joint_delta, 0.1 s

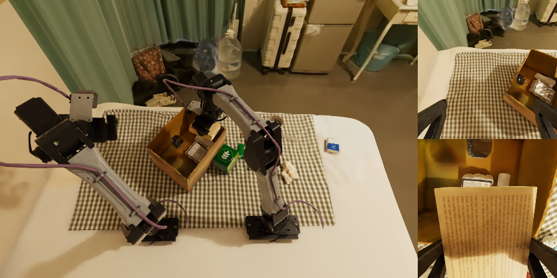R joints 33 118 121 -84 -5 -26, 345 16 219, 9 16 -98, 86 -51 -1, 75. L joints 50 66 106 -87 36 37, 208 319 441, 81 3 -59, 0 -100 -6, 90. Camera -195 -4 935, 56 1 -83, -1 -100 -2

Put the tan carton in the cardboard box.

R542531511535516585498
